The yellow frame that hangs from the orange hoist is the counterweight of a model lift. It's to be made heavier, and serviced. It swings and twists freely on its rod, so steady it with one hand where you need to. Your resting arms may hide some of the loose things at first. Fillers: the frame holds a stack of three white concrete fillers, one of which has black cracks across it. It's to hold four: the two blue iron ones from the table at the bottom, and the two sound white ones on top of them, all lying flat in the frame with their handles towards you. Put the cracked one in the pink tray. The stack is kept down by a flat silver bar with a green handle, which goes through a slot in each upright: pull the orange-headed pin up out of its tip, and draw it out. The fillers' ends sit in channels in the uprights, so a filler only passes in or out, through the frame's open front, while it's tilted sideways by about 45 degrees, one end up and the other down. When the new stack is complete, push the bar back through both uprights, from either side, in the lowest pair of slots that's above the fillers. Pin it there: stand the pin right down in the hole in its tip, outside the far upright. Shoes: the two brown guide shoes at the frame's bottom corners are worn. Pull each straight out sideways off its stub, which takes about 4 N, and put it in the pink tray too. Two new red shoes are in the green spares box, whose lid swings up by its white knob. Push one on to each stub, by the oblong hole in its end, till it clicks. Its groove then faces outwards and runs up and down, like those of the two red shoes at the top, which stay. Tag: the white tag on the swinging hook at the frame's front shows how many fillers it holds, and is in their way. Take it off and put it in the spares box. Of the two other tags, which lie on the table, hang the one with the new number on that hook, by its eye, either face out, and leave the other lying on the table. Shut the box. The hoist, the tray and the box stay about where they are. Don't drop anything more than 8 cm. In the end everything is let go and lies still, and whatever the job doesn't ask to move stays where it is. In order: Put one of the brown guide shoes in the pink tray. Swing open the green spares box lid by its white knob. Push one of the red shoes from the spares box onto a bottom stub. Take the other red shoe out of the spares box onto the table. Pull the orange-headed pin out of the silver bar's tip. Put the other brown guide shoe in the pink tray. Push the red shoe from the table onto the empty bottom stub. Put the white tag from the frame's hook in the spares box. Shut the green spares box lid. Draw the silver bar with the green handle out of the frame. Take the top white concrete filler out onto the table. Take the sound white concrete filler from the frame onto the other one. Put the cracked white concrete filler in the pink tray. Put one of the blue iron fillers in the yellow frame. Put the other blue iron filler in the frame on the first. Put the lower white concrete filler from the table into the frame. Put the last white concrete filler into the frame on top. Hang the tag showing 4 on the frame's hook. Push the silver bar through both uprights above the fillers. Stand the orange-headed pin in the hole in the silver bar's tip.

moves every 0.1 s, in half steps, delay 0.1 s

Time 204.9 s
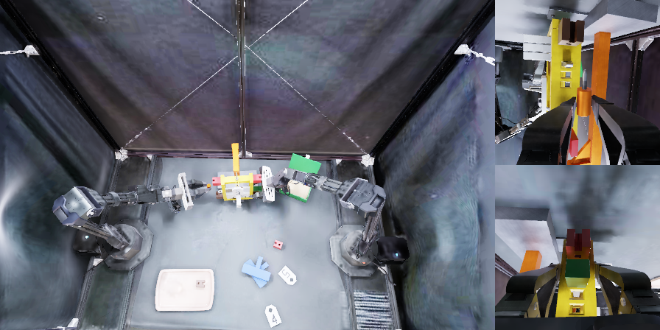C563 R503794366435576497492497600042 L461781363584543534460505592014

L467564472473472565490
L470552469476480569490
L468540465476484571490
L465532462478486573490
L462526452470484570490
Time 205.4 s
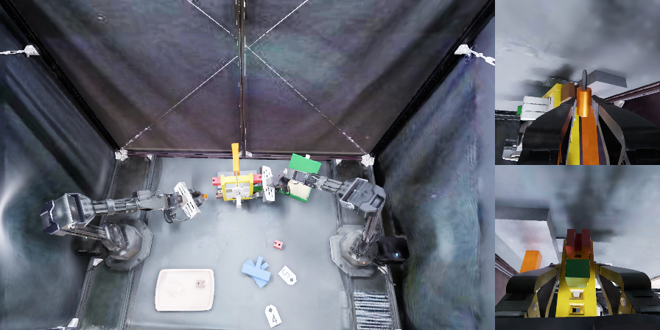C563 R503794366435576497492497600042 L455791357549580534445498584014

L462524446461482567490
L461522440455482562490
L462520436448484558490
L466524435446486555490
L469528437445486551490
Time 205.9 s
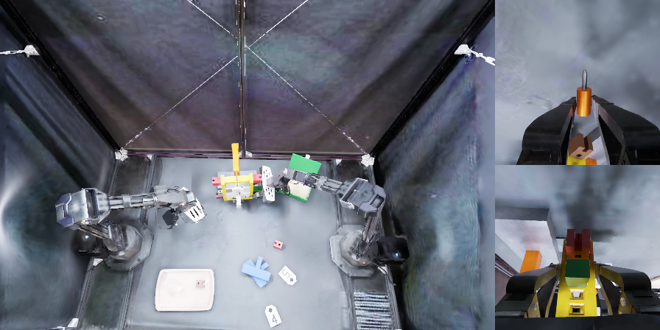C563 R503794366435576497492497600042 L448796343498600504437496578014

L478548464465488532490
L486564487486492516490
L494558501496496504490
L490548501
L486530500
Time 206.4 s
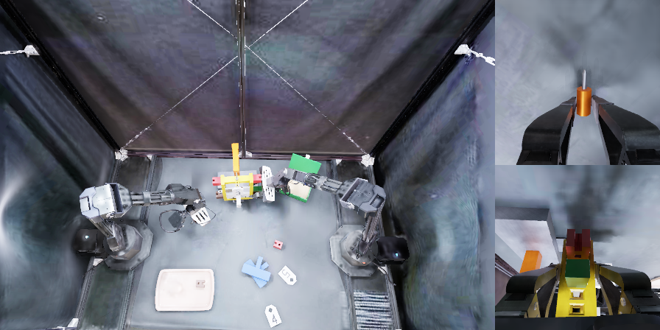C563 R503794366435576497492497600042 L447806338487599490434499575014

L484516502
L484510502499500506527
L484508502499500506527
L484508502498500504520
L484508500
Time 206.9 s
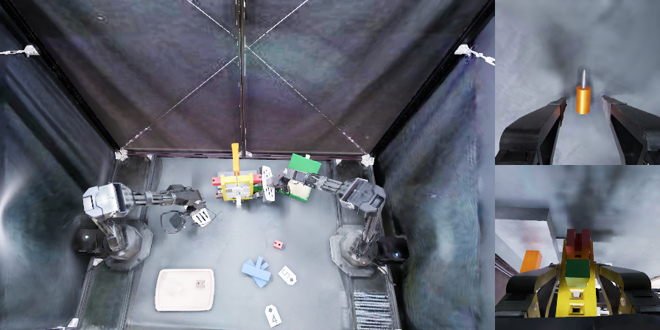C563 R503794366435576497492497600042 L447808338487599489434499575038

L484506502
L484506502499500506500
L486506502
L484506502499500506500
L484506500
L484506500
L484506500
L484506500
L486506502
L486506502
L488504501
L488504501
L488504501
L488482501
L488458501
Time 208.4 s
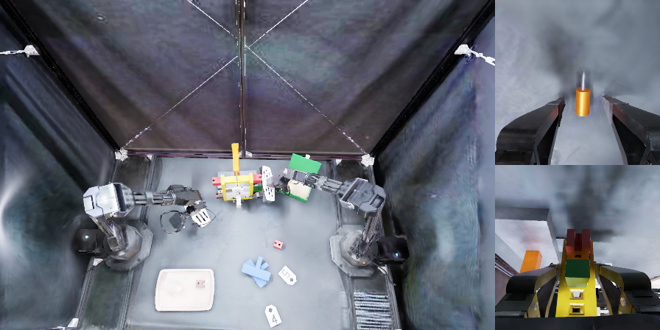C563 R503794366435576497492497600042 L446808338485598489434499575040

L493444509506502501510
L502438518516506496510
L510458535539516489506
L517476546557524485500
L518492552566532482500
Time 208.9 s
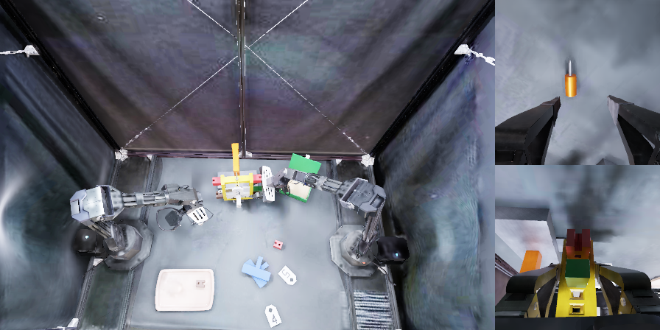C563 R503794366435576497492497600042 L447798343490599509439487578049

L518498554568536482500
L519500556566542482500
L520502554564544483500
L520500550556546481500
L521500542551548484500
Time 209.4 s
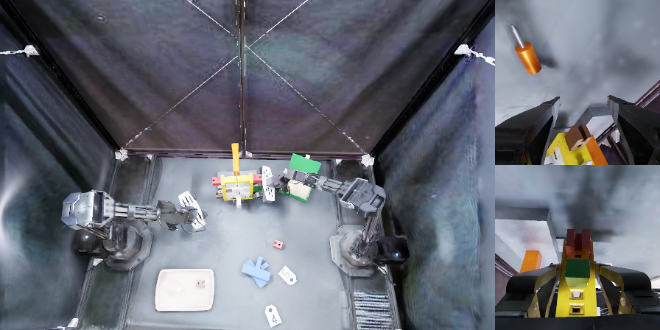C563 R503794366435576497492497600042 L451798353511585551452459578049

L520498534541548487500
L519500528535548490500
L517502524527546491500
L513504525521544492500
L516502520505540491500
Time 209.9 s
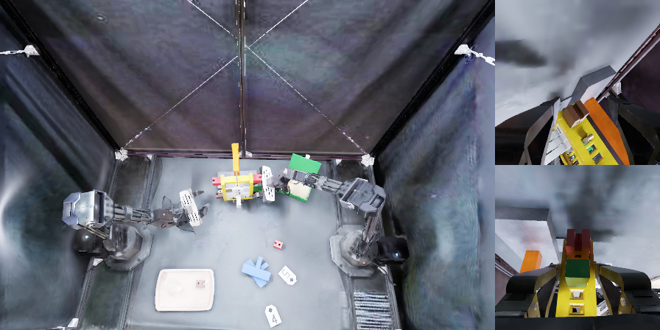C563 R503794366435576497492497600042 L457796361543564563471443577049

L518504514491540493500
L517498508463528496500
L512494503444518500500
L514480498432512504500
L510470499430510506500
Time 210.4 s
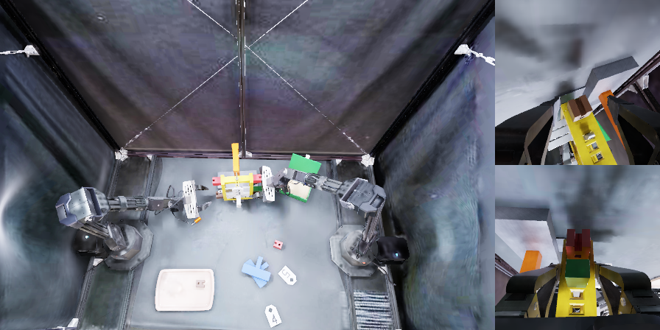C563 R503794366435576497492497600042 L460796362556575537484467593049

L502472500445510512500
L498474502457508513500
L498486502477506509500
L498494504491502505500
L499498508
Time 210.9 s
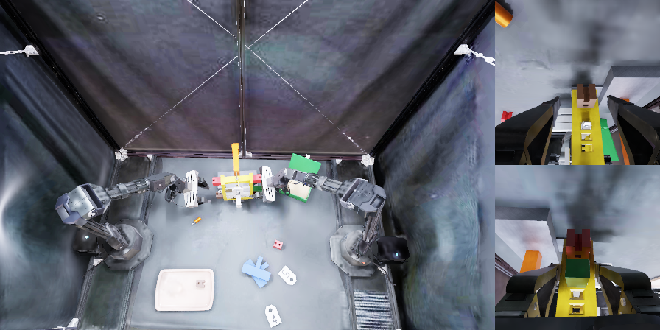C563 R503794366435576497492497600042 L460791360551586505491500600049

L501500508
L501500508
L501500508
L501500508
L501500508
L501500510
L505498509
L507498511500496498500
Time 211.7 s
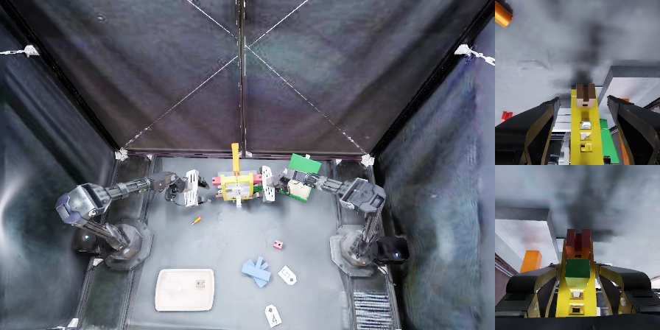C563 R503794366435576497492497600042 L461791361551586505491500600049

L525510511
L538522512500496498500
L533518508
L532518500
L530518501
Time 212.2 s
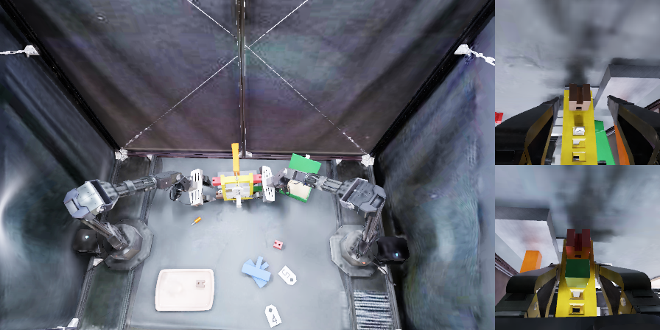C563 R503794366435576497492497600042 L466795363551586506488500599049

L528516501502502498500
L522510498
L518508498
L518508498
L518510498
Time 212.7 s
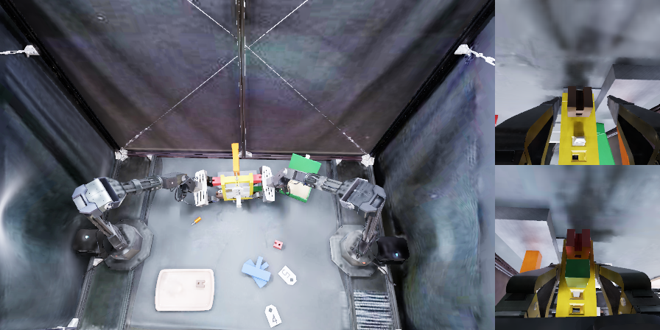C563 R503794366435576497492497600042 L469797364552585506488500599049

L518508496
L507504495
L499502492500502502500
L497500492
L499500494
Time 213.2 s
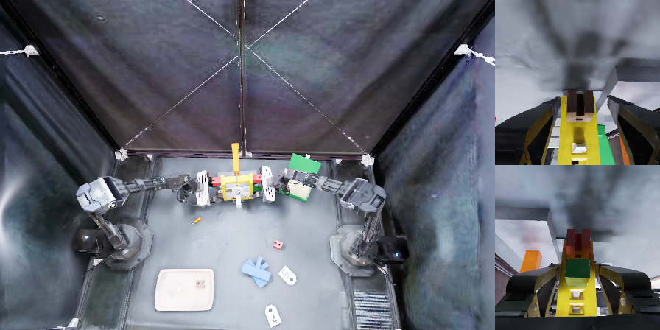C563 R503794366435576497492497600042 L471799364551586506488500599049

L501498494
L501498494
L501498494
L501498494
L501498494
L501498494
L501498494
L501498494
L501498494
L501498494
L501498494
L500498496
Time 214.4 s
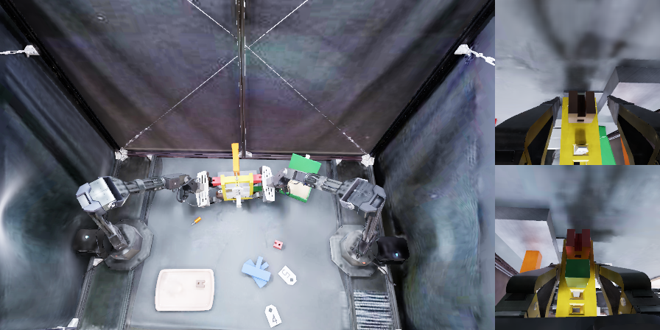C563 R503794366435576497492497600042 L471799364551586506488500599049

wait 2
L500498496500502500492
L500498496500502500492
L500498498500502500484
L500498498500500500484
L500496500500500500484
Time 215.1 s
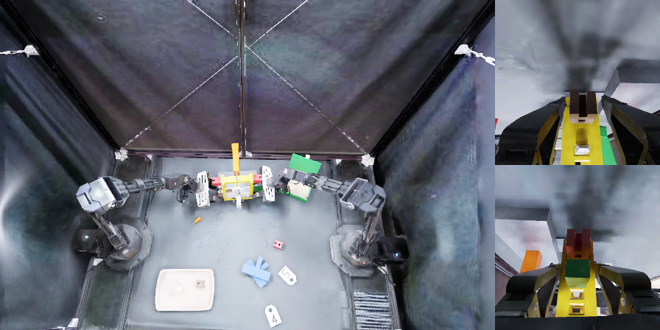C563 R503794366435576497492497600042 L470799363551586506489500599030

L500496500500500500484
L500498500500500500484
L500498500502500500484
L500498500502500498492
L500498500500500498492
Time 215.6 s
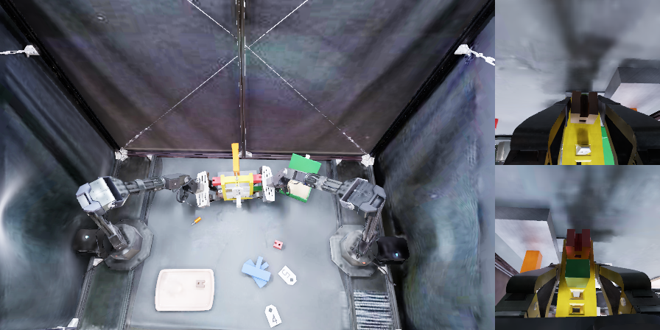C563 R503794367435576497492497600042 L471799363551586506489500599026

L500498500500500500492
hold
hold
hold
hold
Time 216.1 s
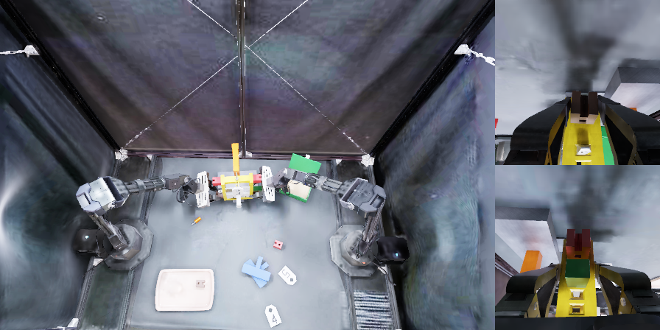C563 R503794367435576497492497600042 L470799363551586506489500599026

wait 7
L488498499
L476498499
L466498498
L462498500
L470498501
L474500501
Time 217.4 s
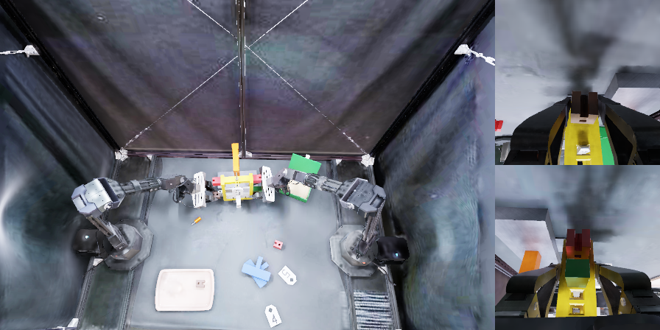C563 R502794366435576497492497600042 L466799362551586505490500599026

L474504499
L472506499
L472506501
L474506501
L474506501
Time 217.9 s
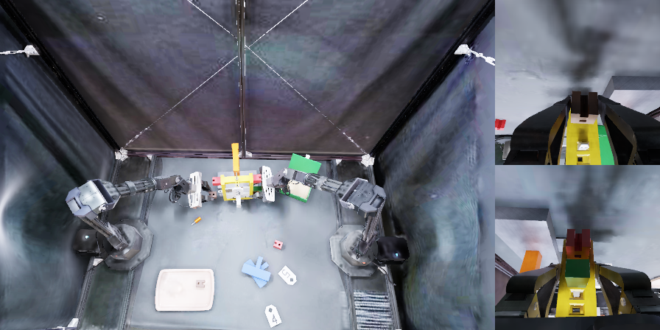C563 R503794366435576497492497600042 L463798362551586506490499599026

L478508501
L484508502
L488508501
L490508501
L490508501
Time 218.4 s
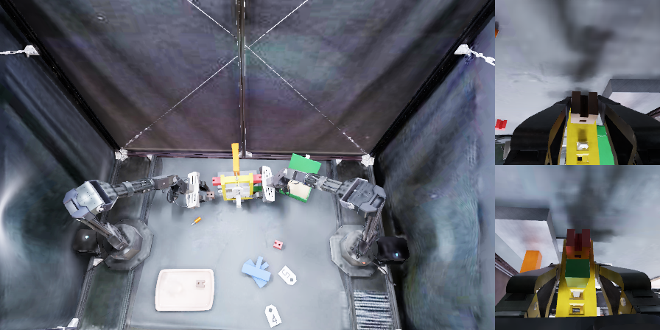C563 R503794367435576497492497600042 L461798362551586506490499599026

L490508501
L490508501
L490508501
L490510501
L490510501
L490510501
L490510501
L490510501
L492508501
L496504500
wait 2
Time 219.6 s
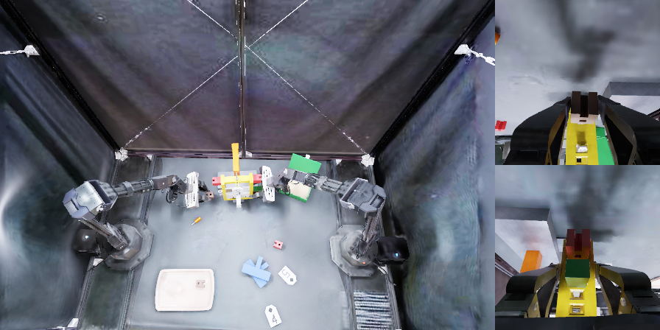C563 R503794367435576498492497600042 L460798362551586506489500599026

L494482497
L487460493500498498490
L491458453513490486490
L498470414523482475490
L505488385531488472490
L506500379533496474490
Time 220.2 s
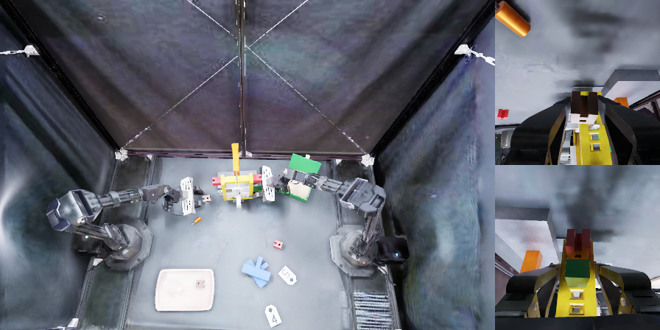C563 R503794367435576498492497600042 L459792350560578519481491598026

L495508386531502474490
L489510388527506475490
L483506389518510480490
L478506392508508483490
L468508395495502491490
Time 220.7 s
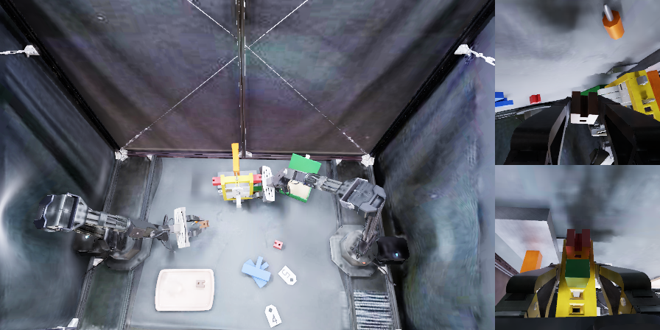C563 R503794367435576498492497600042 L456793324573562528480479596026

L462510394488498497490
L453510391481494506490
L443510390475492513490
L435508389474492521490
L431504387475494525490
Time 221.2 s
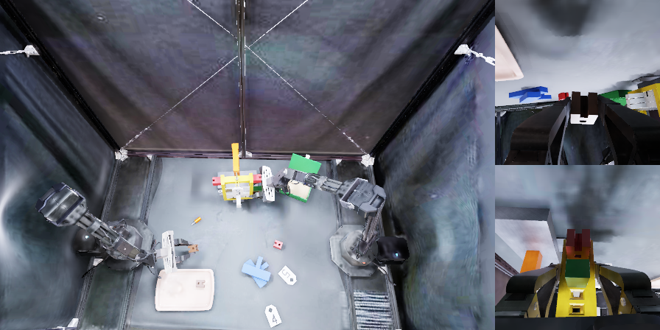C563 R503794367435576498492497600042 L447794303571567522478491597026

L421504388477496529490
L413504393482500532490
L414514403486504532490
L419520411487504530490
L449546443492504519490
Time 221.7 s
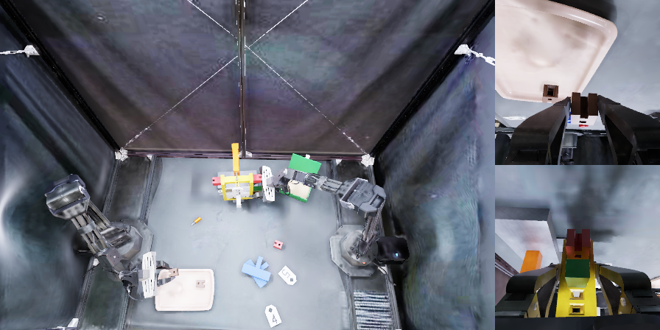C563 R503794367435576498492497600042 L429796281554584511478501598026

L476566470497502510490
L495562489
L498550498
L498530502
L498516502
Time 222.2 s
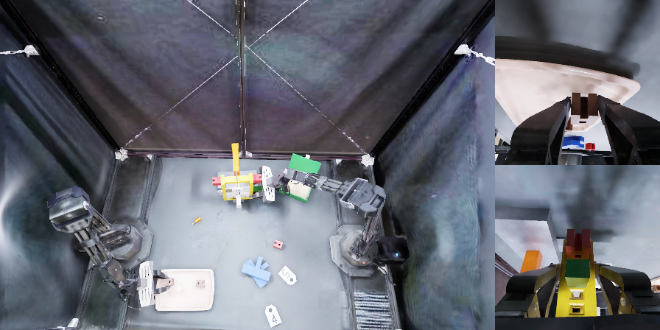C563 R503794367435576497492497600042 L424806275548587508478503598026

L498508504504502500514
L498506504504502500511
L498504502504502500507
L498506502
L498506502
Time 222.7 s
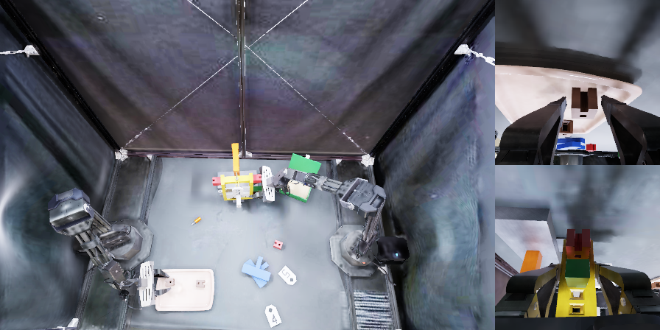C563 R503794367435576497492497600042 L425807275548587508479503598036

L498504502
L496504502
L496506502
L496506502
L496506502
L496504502
L496504502
L498504500
hold
L498504500
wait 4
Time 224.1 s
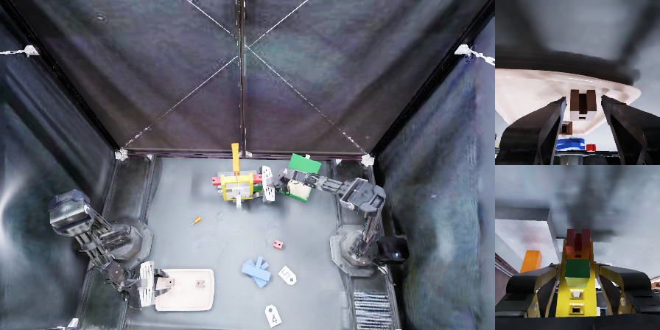C563 R503794367435576497492497600042 L424807275548587509479502598036

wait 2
L500476500
L498452502
L512434501500500496500
L526426497497502492500
L569444504502508480500
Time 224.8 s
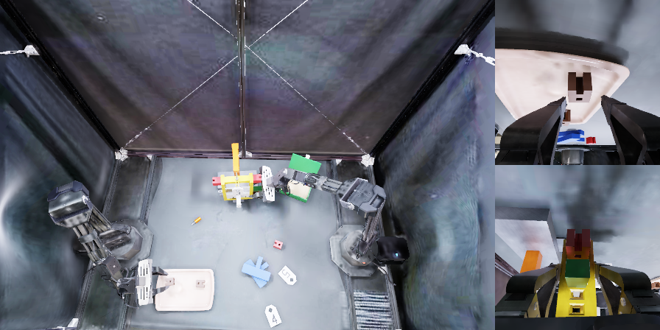C563 R503794367435576497492497600042 L425800276549586510481500598036

L610460514506510467500
L637474519508516465500
L643482518510520467500
L643488520507520475500
L643492520506522481500
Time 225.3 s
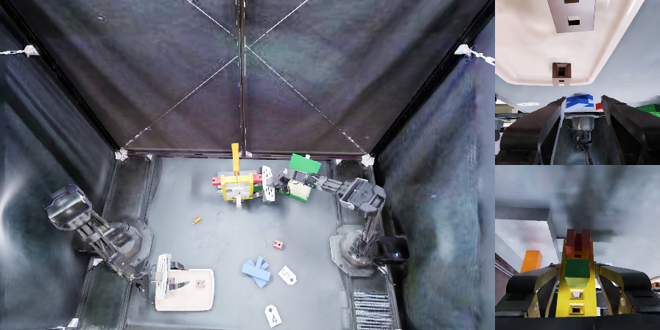C563 R503794367435576497492497600042 L451794281569572507493497600036

L644494524495518493500
L642494526486516500500
L642492530472512505500
L643490532463512510500
L641490540457514509500
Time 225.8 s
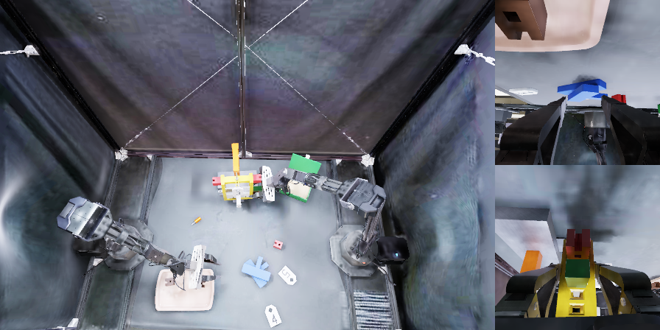C563 R503794367435576497492497600042 L478795285568573492503507600036

L638488545457518507500
L639484555466520504500
L636482559482526502500
L629484568504530502500
L625482574522530501500
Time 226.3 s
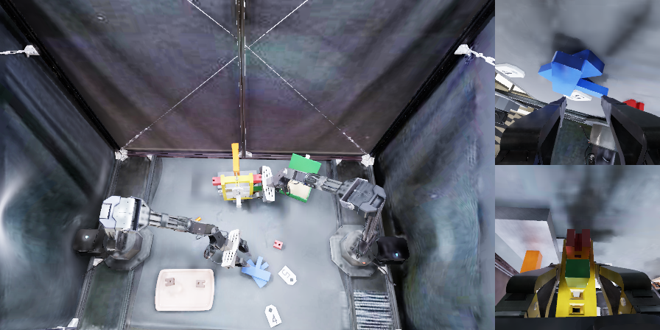C563 R503794367435576497492497600042 L509798297556575464520530593036

L615480575537526504500
L609476576547524505500
L590474568544518501500
L575472558540512499500
L548468535524506495500
